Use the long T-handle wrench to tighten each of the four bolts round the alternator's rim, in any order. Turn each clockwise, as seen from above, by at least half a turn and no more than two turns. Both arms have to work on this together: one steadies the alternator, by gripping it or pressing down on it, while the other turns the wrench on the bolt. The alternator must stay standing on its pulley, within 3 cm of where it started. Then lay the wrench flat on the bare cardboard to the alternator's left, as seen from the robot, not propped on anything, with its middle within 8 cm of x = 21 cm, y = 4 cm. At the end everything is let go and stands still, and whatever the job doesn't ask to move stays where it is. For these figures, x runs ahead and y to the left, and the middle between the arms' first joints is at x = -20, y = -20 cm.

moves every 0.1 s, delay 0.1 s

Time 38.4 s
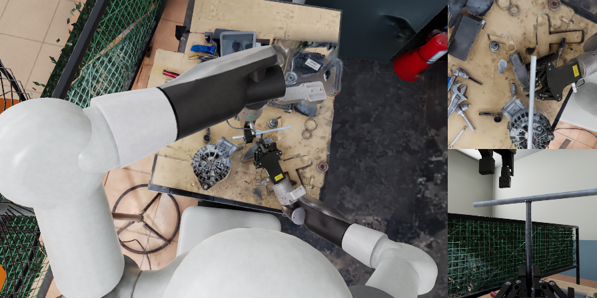C576 R526720311455455577586499551008e604697228 L516689310497600500521500402049e457591274

L518511499500502501500
L516514500
L513513498
L508513500
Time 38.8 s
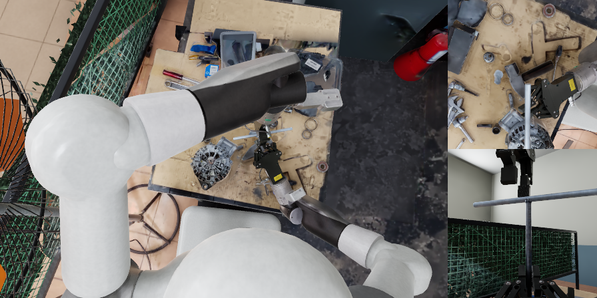C576 R526719311456453576586500550008e603699228 L523694310496600500518500402049e465595276

L505513500
L503513500e499511509
L501511501e498510509
L501508500
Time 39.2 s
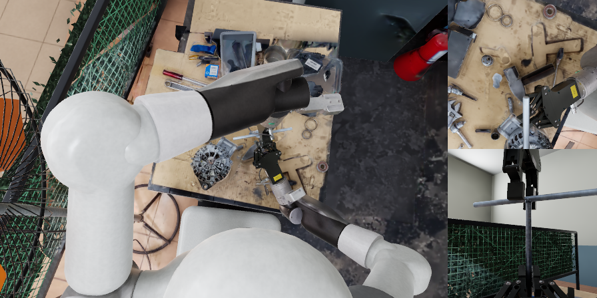C576 R525719311456452576586500550008e602699228 L525698310496600500518501402049e466598278

L501504500
Re499503495 L501504501
Re499503494 L501506501
R501502499 L500508501
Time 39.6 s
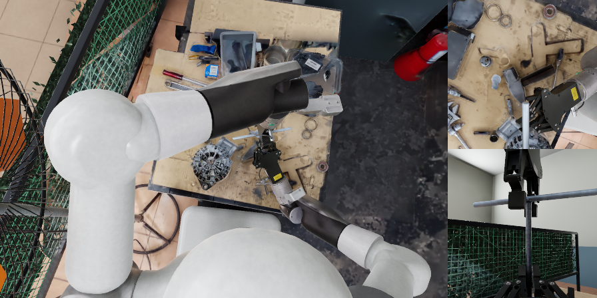C576 R525719311456452576586500550008e602699227 L526700310496600500518500402049e466599279

L500507501
L500504500
hold
hold
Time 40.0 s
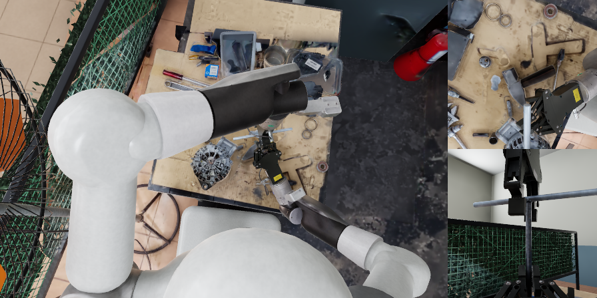C576 R525719311456452576586500550008e602700226 L526702310496600500518500402049e467600280

hold
hold
hold
L500504500499501500489
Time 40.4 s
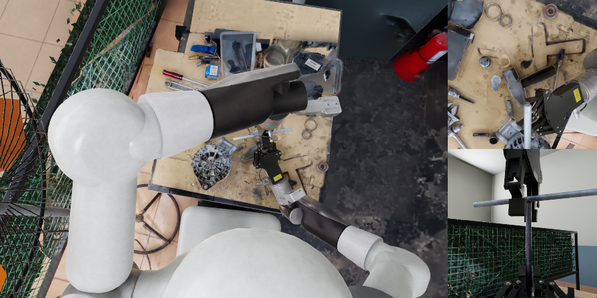C576 R525719311456452576586500550008e602700226 L526702310496600500518500402049e467600280

L501508500499501500489
L502510500500500500483
L502509500500500500489
L501505500500500500465e499507505
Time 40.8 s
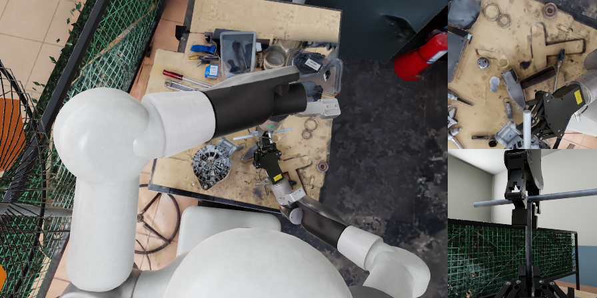C576 R526719311456452576586500550008e602700226 L526705309496600499518500402033e467602281

L501502501500500500470e498505504
L501500501500500500482
L499499503500500500493
L499499503500500500493
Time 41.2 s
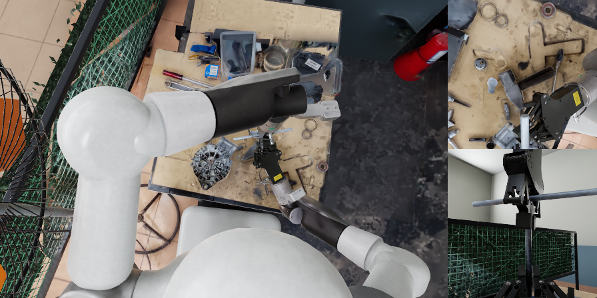C576 R526719311456452576587500550008e602700226 L527707309496600498517499401008e467604282

L499499503501499500493
R500500500500500500516 L499499503
R500500500500500500516 L499499502
R500500500500500500513
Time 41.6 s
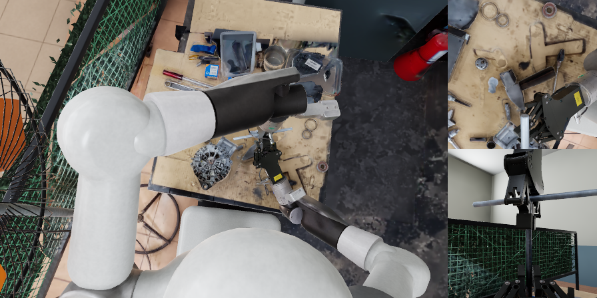C576 R526719311456452576587500550015e602700226 L526707310496600499518500402008e467604282

hold
hold
hold
hold
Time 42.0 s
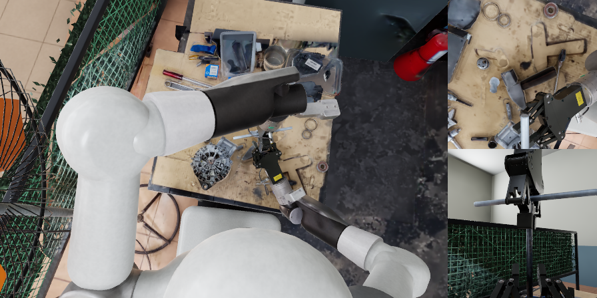C576 R526719311456452576586500550023e602700226 L526707310496600499518500402008e467604282

R502503495500500500517
R505505491500500500517
R506505494499501500511
R506505496499501500511
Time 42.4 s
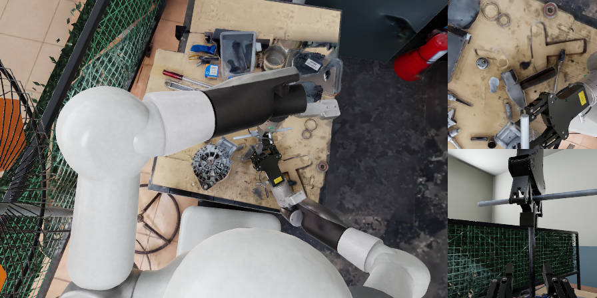C576 R526720309456452576586500551038e602700225 L526707309496600499518500402008e467603282

R505504495500500500509
R506505494500500500506
R507506495
R506506496
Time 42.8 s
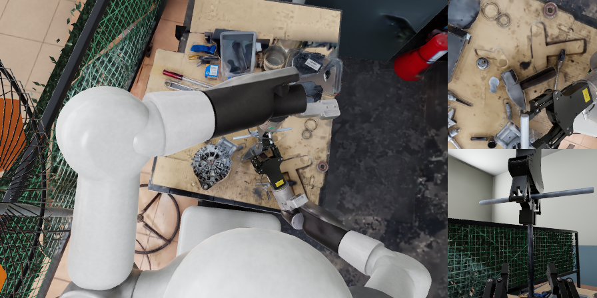C576 R527721306456452576586500551047e603700223 L526707309496600499518500402008e467603282

R506505496
R506504496
R505504497
R503502500e500502494
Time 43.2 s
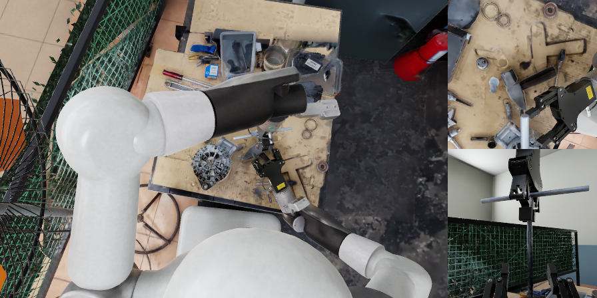C576 R529723305456452576586501551047e603701221 L526707309496600499518500402008e467603282

R502501501
R502501501
hold
hold
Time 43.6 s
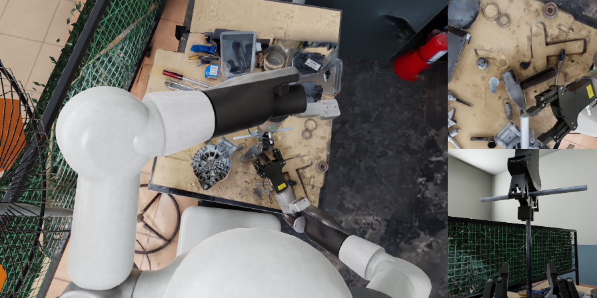C576 R529723304456452576586500551047e603701220 L526707309496600499518500402008e467603282

hold
R501502499501501497500 L498499499500501500493
R501503497501501495500 L496498498501502500493
R502505493502501490500 L492497495503503500493
R502506490503501485500 L489496492504504500493
R504508489504501483500 L487495490504504499493
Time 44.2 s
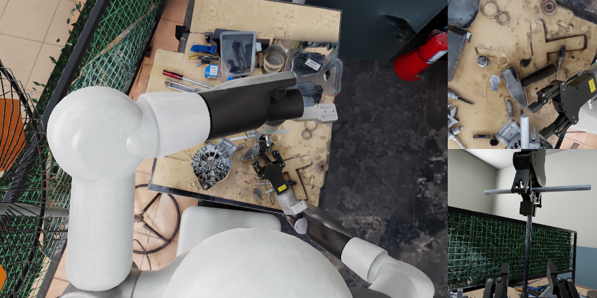C576 R528725303451456575586489550047e605700218 L524706308496600502515503401008e465601281

R504508488504501483500 L486495491504504499493
R503508489504501482500 L485495491504505500493
R501508489504501482500 L486495490504505500493
R498508492504501482500 L488496487505506500493
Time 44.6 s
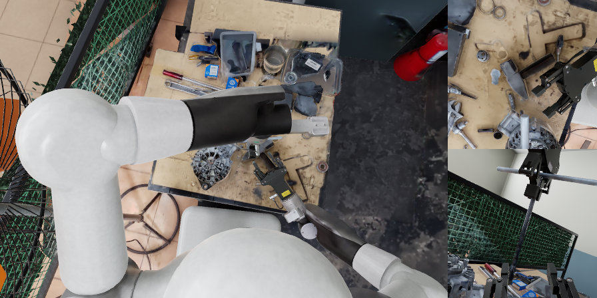C576 R529728298442465573581464547047e610696214 L518704304497600508508508401008e459596278

R496509494504500482500 L489496485506507500493
R494509495504500483500 L491497482506507500493
R494509497504501483500 L492498482506507500493
R492509497505500482500 L492499481506508501493
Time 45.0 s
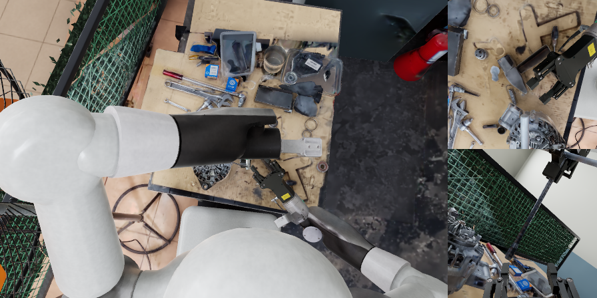C576 R527733296435477573569442543047e614693212 L514703298498599517499517401008e455591274

R493510496505500482500 L491499482506508501493
R493509497504500482500 L491500482506508500493e493493493
R492509496504500482500 L491500482506508500493e493494494
R492509498504500483500 L492501482505506500493
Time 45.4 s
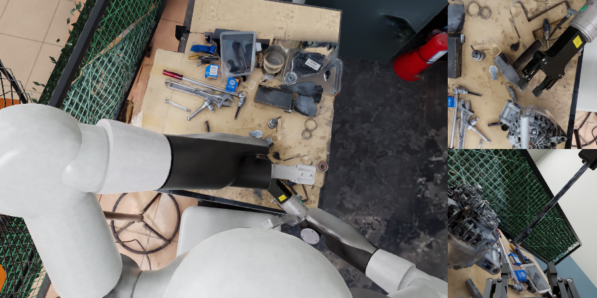C576 R523737295431491572550423538047e616690212 L510703291500597526488526404008e453587270

R492510500504500483500 L493501485506503500493
R491510505504501482500 L493502487507502500493
R490511509504501482500 L493503488507502500493e503499499
R488511512505500483500 L493504489507501499493e501503504
